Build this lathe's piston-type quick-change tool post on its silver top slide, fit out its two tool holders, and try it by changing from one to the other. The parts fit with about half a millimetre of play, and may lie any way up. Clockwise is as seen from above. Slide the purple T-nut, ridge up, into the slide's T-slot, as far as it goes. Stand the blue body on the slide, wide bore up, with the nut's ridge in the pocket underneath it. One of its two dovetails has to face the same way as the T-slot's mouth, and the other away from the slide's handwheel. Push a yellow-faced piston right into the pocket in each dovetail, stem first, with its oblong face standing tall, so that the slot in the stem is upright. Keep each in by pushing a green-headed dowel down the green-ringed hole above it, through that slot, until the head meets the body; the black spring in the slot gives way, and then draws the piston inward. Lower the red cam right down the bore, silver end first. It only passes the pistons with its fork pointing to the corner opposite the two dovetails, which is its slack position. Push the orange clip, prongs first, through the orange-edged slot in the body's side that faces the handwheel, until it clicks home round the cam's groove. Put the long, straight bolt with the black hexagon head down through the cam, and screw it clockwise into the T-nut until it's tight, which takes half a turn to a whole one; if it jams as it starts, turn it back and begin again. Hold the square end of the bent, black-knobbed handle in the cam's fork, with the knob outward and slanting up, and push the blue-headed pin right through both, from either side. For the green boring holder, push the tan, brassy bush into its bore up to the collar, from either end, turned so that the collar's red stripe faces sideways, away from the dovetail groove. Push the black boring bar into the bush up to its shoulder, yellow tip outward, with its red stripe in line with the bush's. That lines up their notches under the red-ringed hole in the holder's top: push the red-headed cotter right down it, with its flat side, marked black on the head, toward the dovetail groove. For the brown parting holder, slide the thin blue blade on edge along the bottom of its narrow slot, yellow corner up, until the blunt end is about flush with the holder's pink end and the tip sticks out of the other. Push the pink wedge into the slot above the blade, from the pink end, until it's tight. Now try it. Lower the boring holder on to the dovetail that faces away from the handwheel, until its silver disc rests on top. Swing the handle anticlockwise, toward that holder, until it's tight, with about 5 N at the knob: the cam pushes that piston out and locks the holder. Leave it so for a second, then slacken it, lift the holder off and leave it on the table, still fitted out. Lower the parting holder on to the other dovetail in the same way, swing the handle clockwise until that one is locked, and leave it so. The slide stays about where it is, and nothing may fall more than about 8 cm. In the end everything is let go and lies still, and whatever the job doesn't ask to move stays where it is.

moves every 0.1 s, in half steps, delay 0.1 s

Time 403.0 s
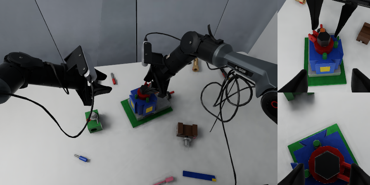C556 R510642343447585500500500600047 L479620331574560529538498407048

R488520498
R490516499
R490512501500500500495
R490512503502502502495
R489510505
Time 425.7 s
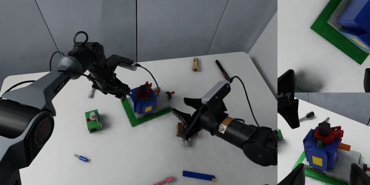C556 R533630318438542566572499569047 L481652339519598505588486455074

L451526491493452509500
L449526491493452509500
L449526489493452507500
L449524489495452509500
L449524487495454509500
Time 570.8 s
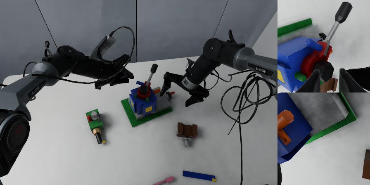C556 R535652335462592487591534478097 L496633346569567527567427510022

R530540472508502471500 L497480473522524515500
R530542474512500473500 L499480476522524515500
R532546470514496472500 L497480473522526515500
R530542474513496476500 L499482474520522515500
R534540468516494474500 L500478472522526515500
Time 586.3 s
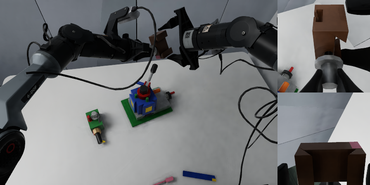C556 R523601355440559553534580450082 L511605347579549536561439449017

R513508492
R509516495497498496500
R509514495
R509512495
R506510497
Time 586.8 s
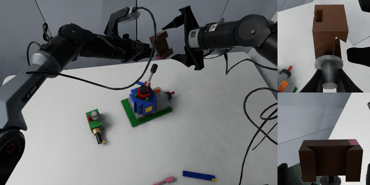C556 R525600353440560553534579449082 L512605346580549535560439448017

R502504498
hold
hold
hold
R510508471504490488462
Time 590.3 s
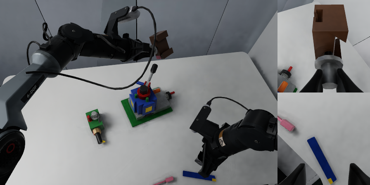C556 R551649285483598504556506583045 L512605347580549535560439448017

R543554463501454480500
R538554471502458482500
R525544481502466488500
R518540488501474490500
R513538490501480492500
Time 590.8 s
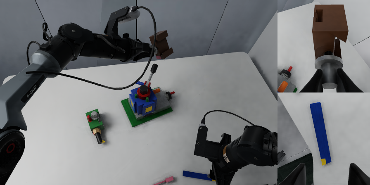C556 R560659278495600500531501595045 L512605347580549535560439448017

R511536491501484494500
R509532493501486494500
R507526495501488496500
R507524495501490496500
R507522495501490496500
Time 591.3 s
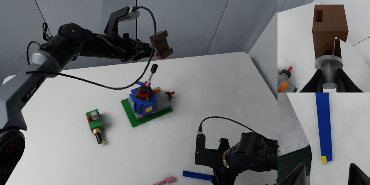C556 R562664276498600500522500598045 L512605347580549535560439448017

R507522495501490496500
R504520497501490496500
R502516498501494496500
R500512498
R500508500
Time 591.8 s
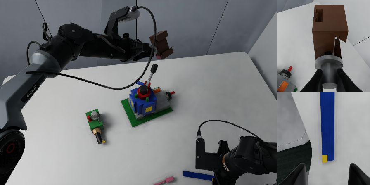C556 R564667275500600500517500599045 L512605347580549535560439448017

R500508500
R500506500
R500506500
R500506500
hold
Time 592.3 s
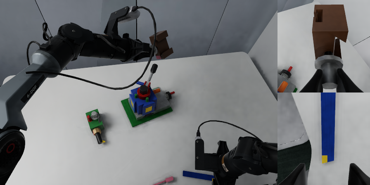C556 R564667275501600500516500599045 L512605347580549535560439448017

hold
hold
hold
R500522502500500500493
R500538502500498500493
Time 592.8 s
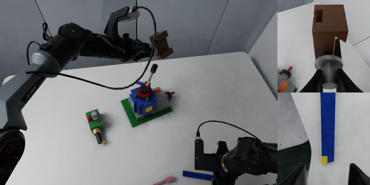C556 R564668275501600500516500599043 L512605347580549535560439448017

R497546504
R497540506
R497526506
R497522506500500502493
R499520504500500502493
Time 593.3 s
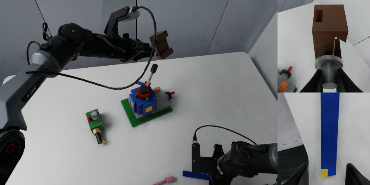C556 R563676275501600500515500599037 L512605347580549535560439448017

R500520502
R500516502
R500516502
R500516502
R502512502
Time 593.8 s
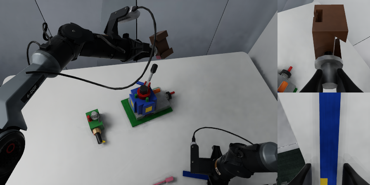C556 R563680275501600500515500599032 L512605347580549535560439448017

R502508502
R502508502
R502508502
R502508502
R499506504502502500468
R499506504502502500468
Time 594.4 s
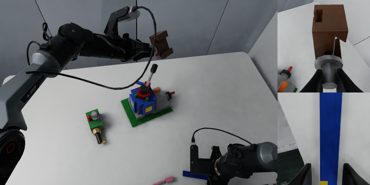C556 R563680275501600500514500599026 L512605347580549535560439448017

R499506504502502500482
R502502502500502500484
R502502502500502500484
R502502502500500500484
hold
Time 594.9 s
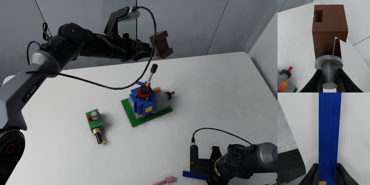C556 R563680275501600500515500599017 L512605347580549535560439448017

hold
R502502502
R504502501
R502502502
R502502502
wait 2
R502502502
R502502502
R504502501
R502502500
R502502500
R502494502
R502486502
R502464502
R500444502
R500454500
R500474498
R498488498
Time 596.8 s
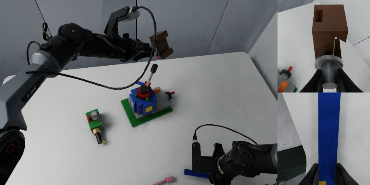C556 R564675276501600501514499599017 L512605347580549535560439448017

R496492501
R494492501
R494492501
R496494501
R498496500
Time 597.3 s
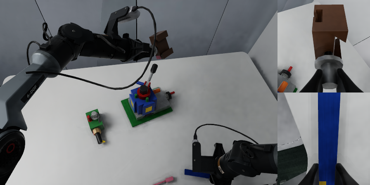C556 R563674276501600501514499599017 L512605347580549535560439448017

hold
hold
hold
hold
R477494503495514505490 L479524503506496515490
R457488502490530511490 L457546508510494530490
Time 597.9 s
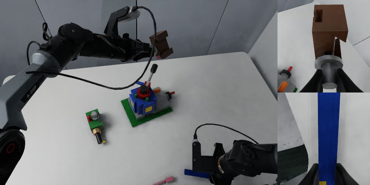C556 R563673276500600500515500599017 L511605347580549535560440448017

R461490503491526509490 L461540507509494525490
R458490500487530508490 L450542510514494530490
R452488500485534508490 L442544510518492535490
R437484500480540512490 L430548513523494543490
R431480503480542515490 L423548514524494548490
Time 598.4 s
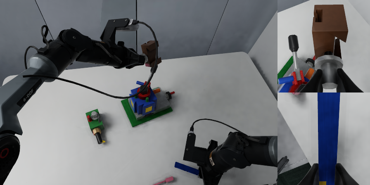C556 R553670277491599495533508594017 L503614347568562539572456446017

R427478504478542515490 L422544514524496548490
R427476504478542515490 L422538512524498546490
R425474506476542517490 L424532512526500546490
R422472508476542517490 L424526512526502546490
R422468510476540517490 L428520513528504544490
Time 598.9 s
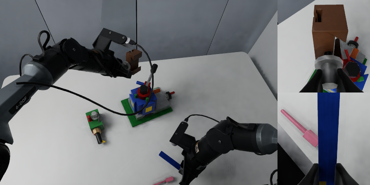C556 R537664279475596486556526579017 L489623347547574549580488441017

R422466512475538519490 L430514511528506544490
R447478507480528512490 L450506510522504531490
R446478509480526512490 L454502510520506531490
R442474512478528513490 L453502508522508531490
R452478510482524512490 L461500507521508527490
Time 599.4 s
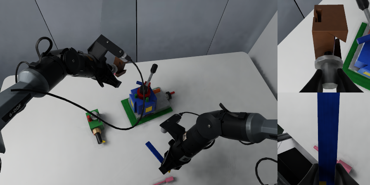C556 R523657281460590481567543561017 L479626348531577556577515437017

R448472513482524514490 L461498507520508529490
R442468514480526515490 L459496507522510531490
R450474514482522514490 L465494505521510525490
R445468517480522515490 L469492506521512525490
R443464521478524517490 L469490506522514529490
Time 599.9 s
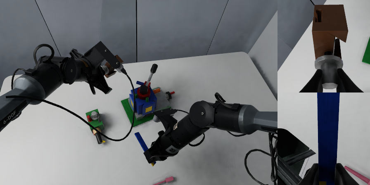C556 R511650284447582479569556545017 L471628348521576562567535435017

R449468517480520513490 L473490506521512527490
R447464519480522515490 L475490505521514527490
R445460523478522517490 L480490501521516527490
R451464522480520515490 L484488502519514523490
R469480518485512510490 L486488500523520527490
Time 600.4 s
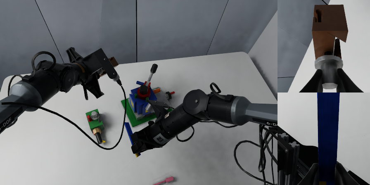C556 R500642289434572478567569527017 L466627348514572568553552433017

R484496516492506503490 L486486498524524529490
R495506509 L491486495526528534490
R497506504 L495486493526530534490
R500506500 L499488490524532533490
R500508500 L506488489522534531490
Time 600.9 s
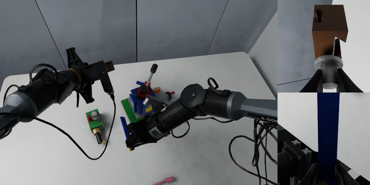C556 R497639291431569478565573522017 L462626347511566574528569434017

R500508500 L512490485522536531490
R500508500 L517492482522538531490
R500506500 L521496477520540531490
L524498473518540529490
L528500469517542526490
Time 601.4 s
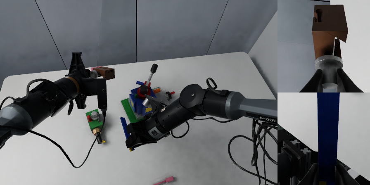C556 R497640291431569477566572521017 L463626343515560578497579439017

L531504466517542526490
L533506462515544526490
L534510458513546526490
L537514452513546526490
L537518448509546523490
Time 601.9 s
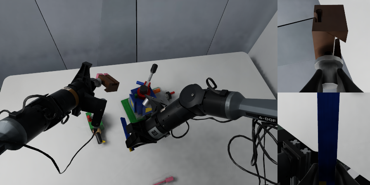C556 R497640291431569477566572521017 L467627337525558578466580451017

L535520446507544521490
L533520448506540519490
L530518454504534515490
L525516461503528508490
L523514467501524506490
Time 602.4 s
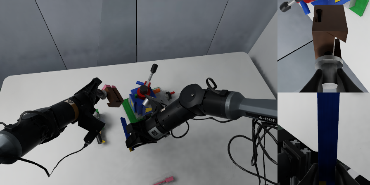C556 R497640291431569477566572521018 L471630329535559573445576465017

L520512470501522506490
L516510472499518506490
L516510474499516504490
L514512474498514502490
L514512474498514502490
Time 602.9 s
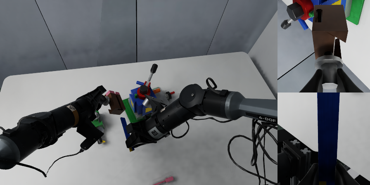C556 R497640291431569477566572521018 L474632325540560569437573473017

L513510478500512502490
L510508483498508500490
L508506487498506498490
L508504489
L508504489
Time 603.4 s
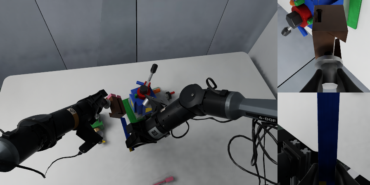C556 R497640291431569477566572521018 L475633323542561567434572476017

L508504489
L505502493
L503502496
hold
hold
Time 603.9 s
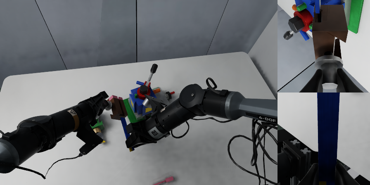C556 R497640291431569477566572521018 L476633322544561566435572477017

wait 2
R500500502
R499500504500500498490
R499500506
R501500506499498496490
R503500504
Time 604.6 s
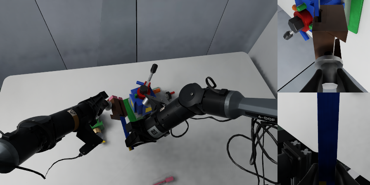C556 R496640292431569477566572520018 L476633322544561566435572477017

R503502504
R504502503
hold
hold
hold
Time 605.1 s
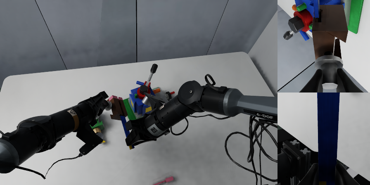C556 R497640292432570476567572520018 L476633322544561566435572477017

R500502500
R500504502
R500504502
R500504502
hold
hold
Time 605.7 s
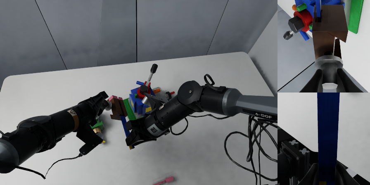C556 R497640293433570476567571520018 L476633322544561566435572477017

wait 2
R499498504
R499498506
R497498508
R497500506
R497502506
R499502506
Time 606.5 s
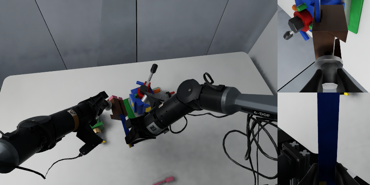C556 R496640294433570476567571520018 L476633322544561566435572477017

R499500506
R499500506
hold
hold
hold
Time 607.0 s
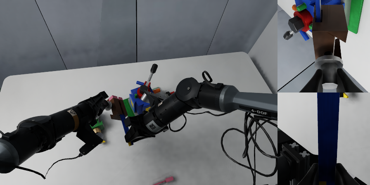C556 R496640295433570476567571520018 L476633322544561566435572476017

hold
R499500504500500498509
R497498510
R493498519
R493500523
R493500523
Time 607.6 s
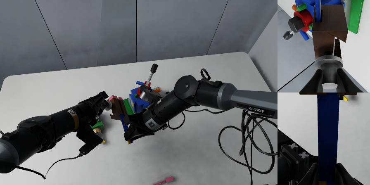C556 R495640297433571476567571521018 L476633322544561566435572476017

R496500516
R496500514
R496500514
R494500515
R494500517
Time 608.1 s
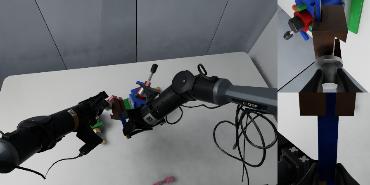C556 R494641301433571476567571521018 L476633322544561566435572476017

R494500515
R497500508
hold
hold
hold
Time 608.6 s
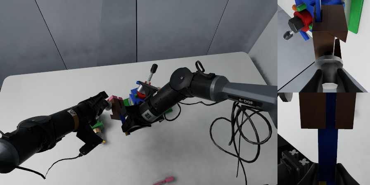C556 R493641303433571476567571521018 L476633322544561566435572476017

R499500504
R497500510
R493500519
R493500523
R493500519
R496500518
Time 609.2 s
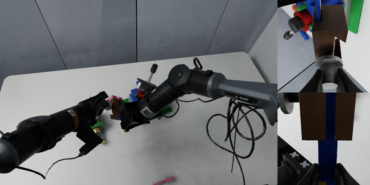C556 R492641306433571476568571521018 L476633322544561566435572476017

R496500516
R496500516
R496500514
R496500512
R497500510
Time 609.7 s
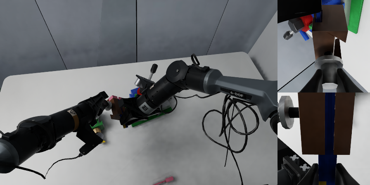C556 R491641309433571476568571521018 L476633322544561566435572476017

R497498508
R497498508
R497500504
hold
hold
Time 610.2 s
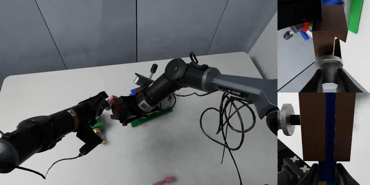C556 R491641310433571476568571521018 L476633322544561566435572476017

hold
R500500502502500500514
R500500502502500500512
R507492505502500500506
R513486506
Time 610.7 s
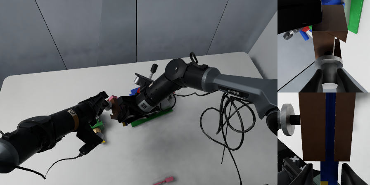C556 R491641310433571476568571521030 L476633322544561566435572476017

R527470510
R537454513
R529460508
R516472504
R506486499
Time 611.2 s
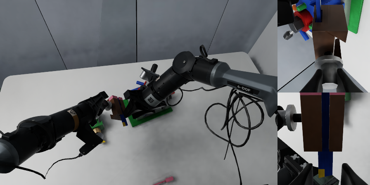C556 R496637313434571476568570520030 L476633322544561566435572476017

R502490498
R502488498
R502488498
R502490498
R500496500
hold
